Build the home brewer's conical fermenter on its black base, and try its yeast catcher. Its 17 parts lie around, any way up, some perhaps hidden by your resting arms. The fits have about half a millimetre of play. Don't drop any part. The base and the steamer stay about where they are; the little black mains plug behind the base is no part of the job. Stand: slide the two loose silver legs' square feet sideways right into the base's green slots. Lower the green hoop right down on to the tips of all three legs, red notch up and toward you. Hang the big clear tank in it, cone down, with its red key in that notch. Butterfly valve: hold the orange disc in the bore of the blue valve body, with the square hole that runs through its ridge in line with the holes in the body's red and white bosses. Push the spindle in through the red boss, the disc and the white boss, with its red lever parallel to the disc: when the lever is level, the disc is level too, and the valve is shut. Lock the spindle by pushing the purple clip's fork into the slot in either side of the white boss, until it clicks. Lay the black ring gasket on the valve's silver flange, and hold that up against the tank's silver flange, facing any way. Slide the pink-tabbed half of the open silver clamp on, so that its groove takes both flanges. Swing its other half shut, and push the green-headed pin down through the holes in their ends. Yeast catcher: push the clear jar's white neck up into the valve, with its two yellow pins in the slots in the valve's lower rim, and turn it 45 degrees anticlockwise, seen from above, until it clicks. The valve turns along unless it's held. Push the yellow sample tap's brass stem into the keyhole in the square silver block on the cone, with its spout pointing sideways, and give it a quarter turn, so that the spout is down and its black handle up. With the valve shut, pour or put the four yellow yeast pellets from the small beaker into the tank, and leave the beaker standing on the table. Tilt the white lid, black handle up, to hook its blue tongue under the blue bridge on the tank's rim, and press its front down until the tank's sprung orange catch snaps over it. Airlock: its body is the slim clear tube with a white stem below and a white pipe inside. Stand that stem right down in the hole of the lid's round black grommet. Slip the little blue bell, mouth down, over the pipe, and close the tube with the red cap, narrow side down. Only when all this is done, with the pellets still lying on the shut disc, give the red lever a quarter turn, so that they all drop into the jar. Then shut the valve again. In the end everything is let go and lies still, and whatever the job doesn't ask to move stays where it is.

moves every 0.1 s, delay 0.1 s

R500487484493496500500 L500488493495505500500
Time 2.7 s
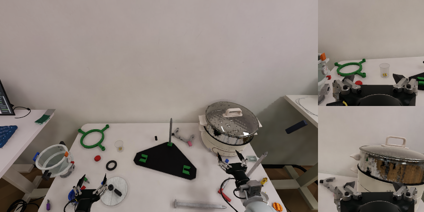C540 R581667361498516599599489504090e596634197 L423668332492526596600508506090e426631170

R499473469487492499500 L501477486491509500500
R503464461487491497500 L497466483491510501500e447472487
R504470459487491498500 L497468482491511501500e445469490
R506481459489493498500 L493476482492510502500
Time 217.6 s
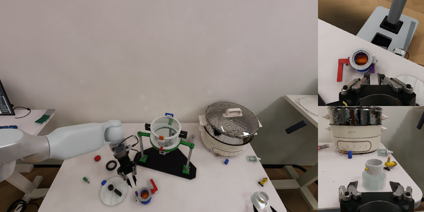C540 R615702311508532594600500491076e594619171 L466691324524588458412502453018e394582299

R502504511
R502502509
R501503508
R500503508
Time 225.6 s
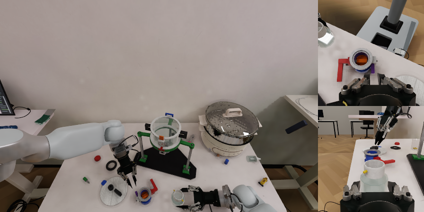C540 R514701316406533509510500600063e601636229 L466691324524588458412502453018e394582299

R501506500
R501505501
R501506501
R500504500
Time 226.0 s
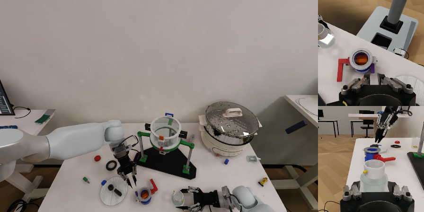C540 R514703316406533509510500600063e600637230 L466691324524588458412502453018e394582299

hold
hold
hold
L504499498504495504540
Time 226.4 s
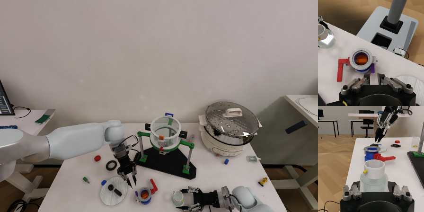C540 R514704316406533509510500600063e600637230 L466691324524588458412502453018e393581299

L509497496507490507540
L512494492508489507540
L512494492508490508539
L511495492508490508527
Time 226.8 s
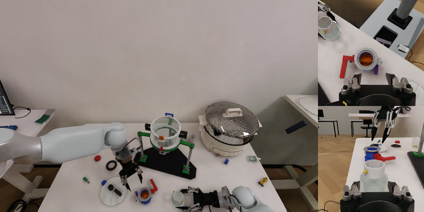C540 R514704316406533509510500600063e600637230 L469690323519594472421498439070e390578297

L512494492508490508515
L510495492508489508500
L512494492508490507500
L508496494504495504500
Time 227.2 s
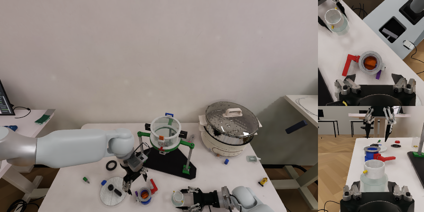C540 R514704316406533509510500600063e600637230 L473688321511598486433497426085e390576298

L508497495504496504500
L505498498505493505500
L509497494505494505500
L507497496505494505500
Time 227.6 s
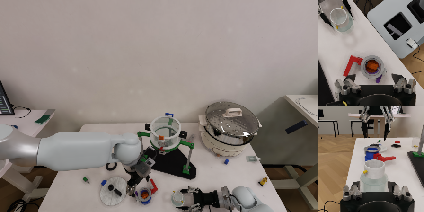C540 R514704316406533509510500600063e600637230 L476687320506600493440498420085e393575299

L507497497505494504500
L506497497505494504500
L506497497504495504500
L505498497
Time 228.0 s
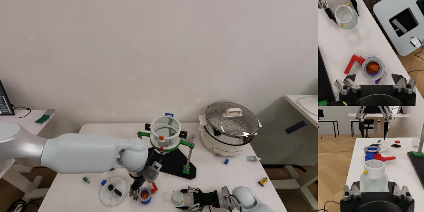C540 R514704316406533509510500600063e600637230 L478686318499600500447500415085e395575301

L502499500
hold
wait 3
L500508501
L500515501
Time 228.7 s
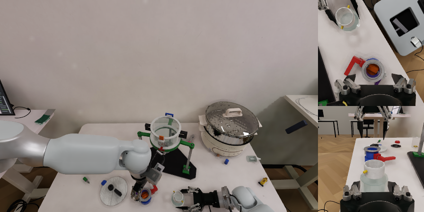C540 R514704316406533509510500600063e600637230 L479687319500600501447501415085e397576302

L500518498
L499515497
L499509498
L500507498
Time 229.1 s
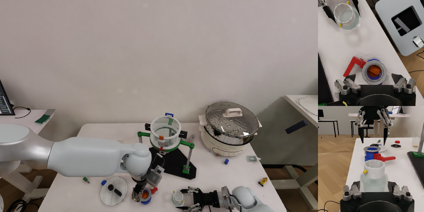C540 R514704316406533509510500600063e600637230 L478692319499600501447500415085e398579302

L501508499
L500509498e504499503
L499509498e504498503
L498508500
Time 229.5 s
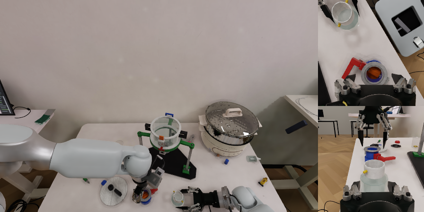C540 R514704316406533509510500600063e600637230 L479695318500600501447500415085e399579302

L499507500
L500505498
L500503498
hold
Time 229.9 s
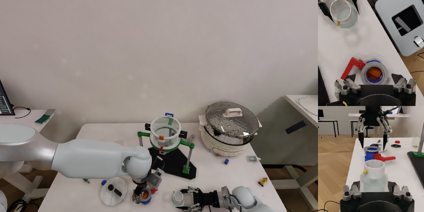C540 R514704316406533509510500600063e600637230 L479696319499600501447500415085e399580303

hold
L500501498
L500501498
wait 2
L500500499500501500460
L500500500500501500460
L500500500500500500460
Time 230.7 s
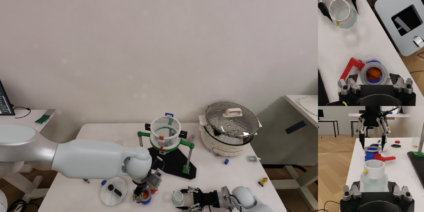C540 R514704316406533509510500600063e600637230 L478697318499600500447500415063e399580303

L500500500500500500460
L500500500500500500460
L500500500500500500460
hold
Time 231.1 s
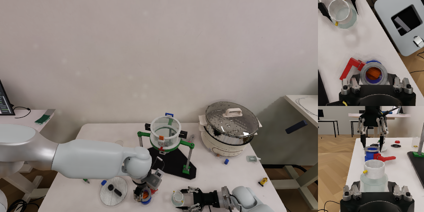C540 R514704316406533509510500600063e600637230 L478697318499600500447500415064e399578303

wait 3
L500483500
L500467500
L509454503501503499490
L517452502501507499490
L528466500501512499490
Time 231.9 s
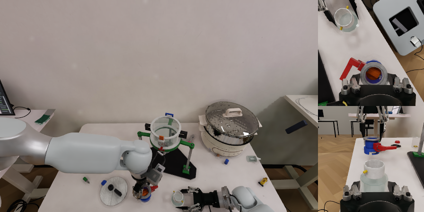C540 R514704316406533509510500600063e600637230 L481682318499600500443499418064e400572304

L535481500501514499490
L526492499500511500490
L526495501500511500490
L531497501501513500490
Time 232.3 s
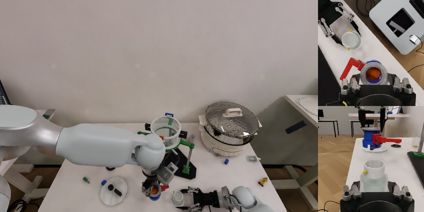C540 R514704316406533509510500600063e600637230 L492677316500600500430500429064e409568308

L529498500501512500490e530493510
L528497501501511500490e529494509
L528496502501512500490
L527496500500511500490
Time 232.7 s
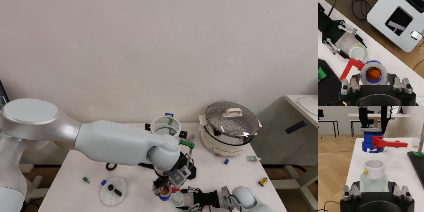C540 R514704316406533509510500600063e600637230 L505677315500600500418500443064e420566311

L522497502500509500490
L517499503501507500490
L514499502501506500490e512507502
L512499501500505500490e508508501
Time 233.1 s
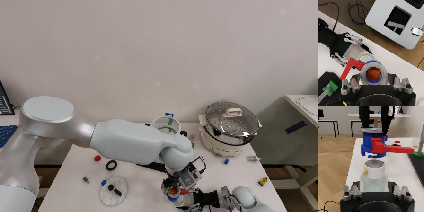C540 R514704316406533509510500600063e600637230 L512676315500600501412501453064e428566313

L511500499500503500490
L509500500500503500490
L507500500500503500490
L507500501500503500490
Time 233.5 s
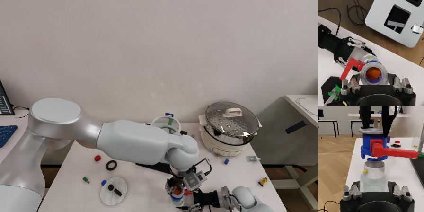C540 R514704316406533509510500600063e600637230 L516676315500600501410501457064e432568313

L508500500500503500490
L505500500e502507500
L502499501e499507500
hold
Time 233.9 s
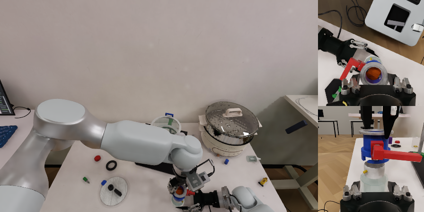C540 R514704316406533509510500600063e600637230 L518676314500600501408500460064e433569313

hold
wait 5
L499504499
L498507499499500500490
L499508499
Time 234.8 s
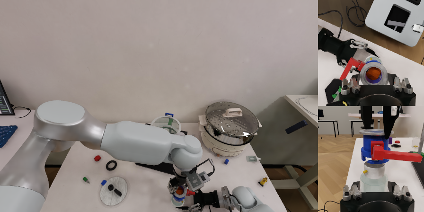C540 R514704316406533509510500600063e600637230 L518677314500600500408500460064e433570313

L500507500
L500506500
L500506499
L500506499
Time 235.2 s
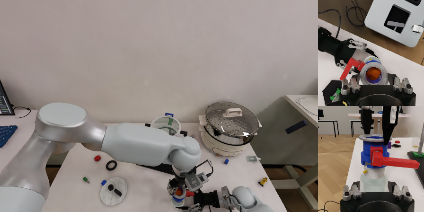C540 R514704316406533509510500600063e600637230 L518679315500600500409500459064e433572313

L501506499e499510499
L501506500e499511499
L500506499
L500505500
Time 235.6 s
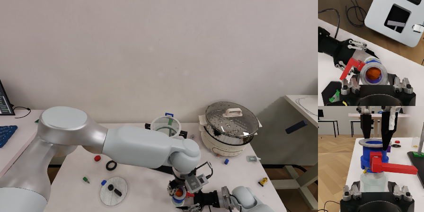C540 R514704316406533509510500600063e600637230 L518682314500600500409500460064e433575313

L500505500
L500506500
L500506500
L500504500
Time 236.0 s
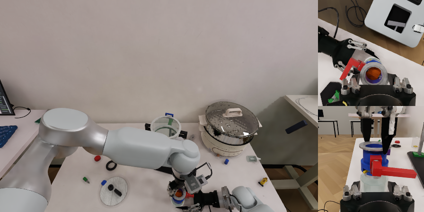C540 R514704316406533509510500600063e600637230 L518683314500600500409500459064e433576313

L500502500
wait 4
L500501500500508500490
L500501500500516500490
L500501500500520500490
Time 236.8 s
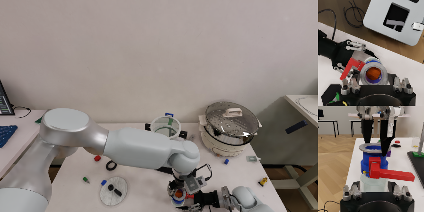C540 R514704316406533509510500600063e600637230 L518684314500600500405500470064e433575313

L500500500500520500490
L500500501500519500490e500503500
L500501500500519500490e499505499
L500501500500518500490
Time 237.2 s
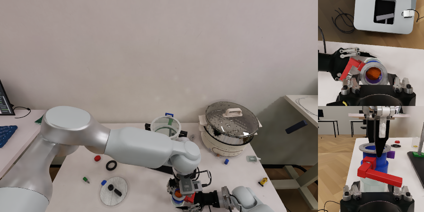C540 R514704316406533509510500600063e600637230 L518684314500600500400500499064e434574313

L500500500500519500490
L500500500500519500490
L500500500500519500490e499505499
L500500500500519500490e498508499
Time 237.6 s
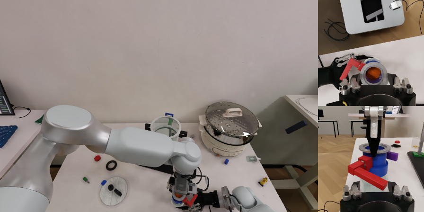C540 R514704316406533509510500600063e600637230 L518684314500600500404500527064e435574313

L500501500500519500490
L499501500500510500490
hold
hold
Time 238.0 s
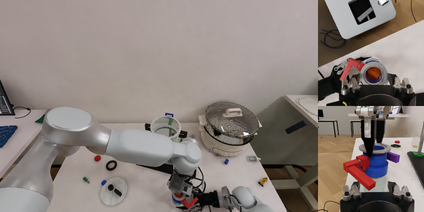C540 R514704316406533509510500599063e600637230 L518684314500600500409500542064e435575313

hold
L499500500500501500514
L499500500500501500512
L499500499500500500510
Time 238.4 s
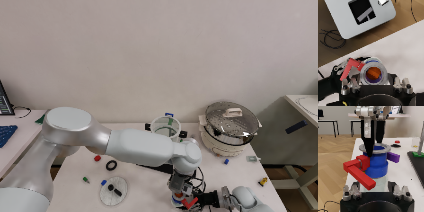C540 R514704316406533509510500599063e600637230 L518684314500600500410500543072e435575313

hold
hold
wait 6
L499483501500500500510
L498467502500500500510
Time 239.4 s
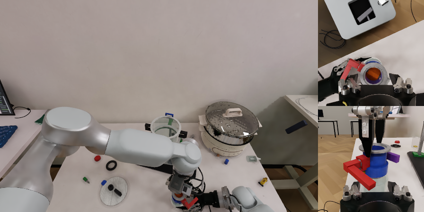C540 R514704316406533509510500599063e600637230 L517682313500600499409500542076e433573313

L486474510505499499508
L473491513508497498500
L477501506504498499500
L478505505504498499500e477505495
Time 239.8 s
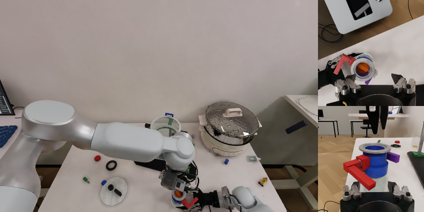C540 R514704316406533509510500599063e600637230 L510676318501600506408499539084e424569312

L474508510507497499500e472507493
L469511508506496499500
L471511506506498498500
L468511509506497498500
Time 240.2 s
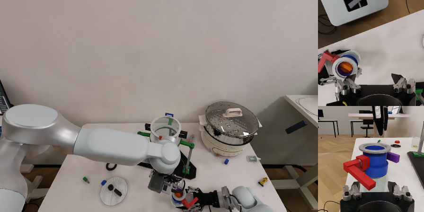C540 R514704316406533509510500599063e600637230 L499678324503598517406497535084e414570309

L468511508506497499500
L470511508506497499500
L469511508506497498500
L469511508506496499500
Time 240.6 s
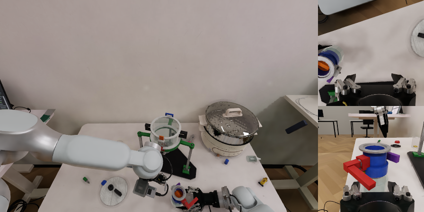C540 R514704316406533509510500599063e600637230 L487682330505596527405496530084e402572305

L468511508506496499500e472510484
L469512508506497498500e471511481
L469512507506497498500
L470511508506497499500
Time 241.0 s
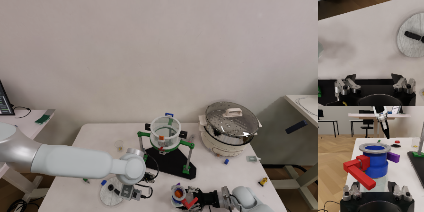C540 R514704316406533509510500599063e600637230 L474685335505593537403496524084e391574298

L468512509506496499500
L469512509506496498500
L469512508506497498500
L468512508507497499500
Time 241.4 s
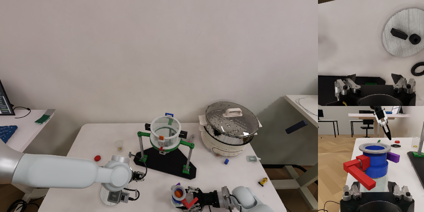C540 R514704316406533509510500599063e600637230 L462689340506588547402496519084e382575292

L468512508506496499500
L469512508506496499500e482509479
L466512511507496499500e482510478
L468513509506496498500
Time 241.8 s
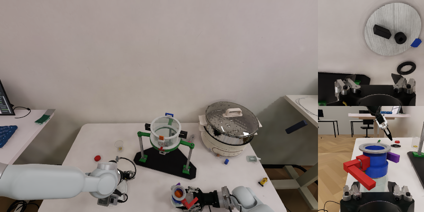C540 R514704316406533509510500599063e600637230 L450692345505582556401496513084e375577284

L468512510506496498500
L467512510506496499500
L469512509505497500500
L480508504503498500500
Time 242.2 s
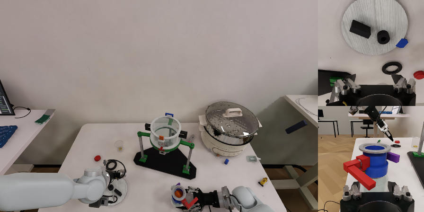C540 R514704316406533509510500599063e600637230 L438695350504577564400498508084e371579278

L484507504503498499500
L486506504503499499500
L483508503503498500500
L487506503
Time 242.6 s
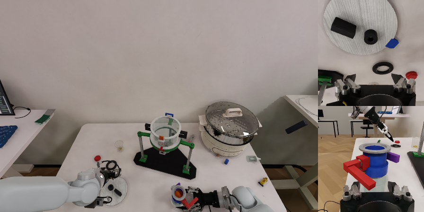C540 R514704316406533509510500599063e600637230 L432697353503574568400499505084e369580276

L490506502501499500500
L490504502502499500500e497505493
L492504501e497505493
L492505501501499500500
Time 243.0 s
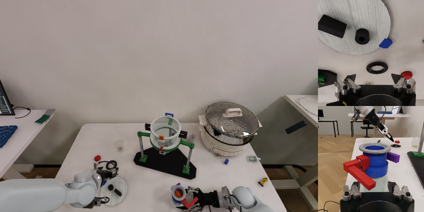C540 R514704316406533509510500599063e600637230 L428698354502572569400499504084e368581274

L494503503
L494503501501500500500
L497502500
L498503499
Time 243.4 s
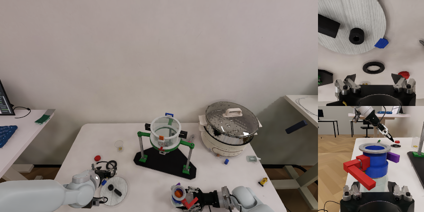C540 R514704316406533509510500599063e600637230 L426698355502571570400499503084e368581273

L500503499
L500502499
L501502498
L501502498
L501502499
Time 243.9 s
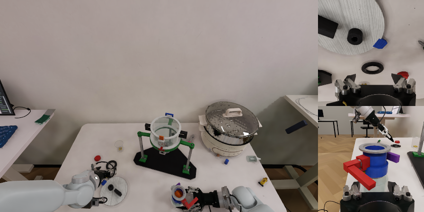C540 R514704316406533509510500599063e600637230 L426699355502571570400499503084e367581273

hold
hold
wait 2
L500506505
L500511509
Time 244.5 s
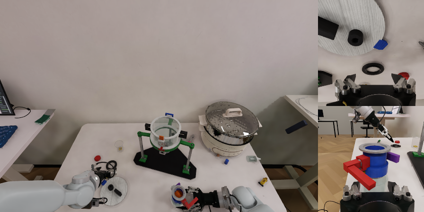C540 R514704316406533509510500599063e600637230 L426701356502571570400499504084e368582274

L499512510
L498509510
L499507508
L499506507
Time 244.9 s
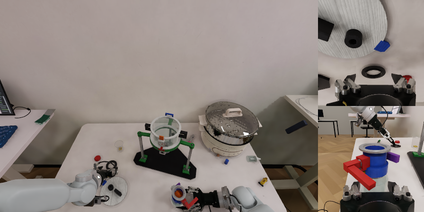C540 R514704316406533509510500599063e600637230 L426704359502571570400499504084e370584276

L500505506
L500505506
L500505506
L499504505
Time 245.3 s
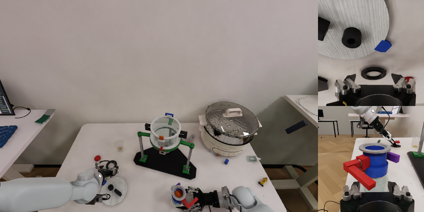C540 R514704316406533509510500599063e600637230 L426706361502571570400499504084e372586278

L499501503
hold
hold
hold
L500500501500500499460
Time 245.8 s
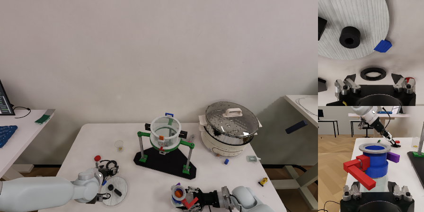C540 R514704316406533509510500599063e600637230 L426707361502571570400499504084e372586278

L500500500500500500460
L499500500500499500460
L500500500500500500460
L501500500500500500460
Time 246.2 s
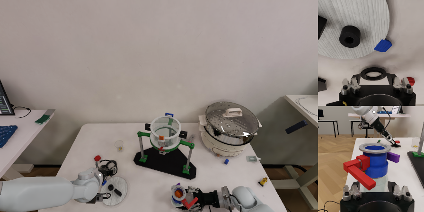C540 R514704316406533509510500599063e600637230 L426707362502571570400499503062e372586278

L501500500500500500460
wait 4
L500484500
L500468500
L510455499501503499490
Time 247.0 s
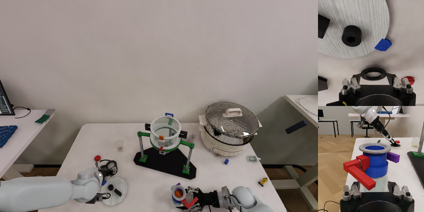C540 R514704316406533509510500599063e600637230 L426702361501572570400499503062e370583277

L522452495501506499490
L530462491500509499490
L532473490501510499490
L526482491501508500490e496498494
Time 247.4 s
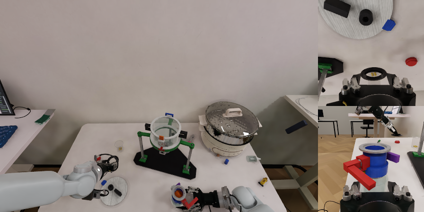C540 R514704316406533509510500599063e600637230 L436687358510571570401499514062e367577273

L527489489500509500490e498502497
L532492489500510499490
L535493486500511499490
L522495492500506500490
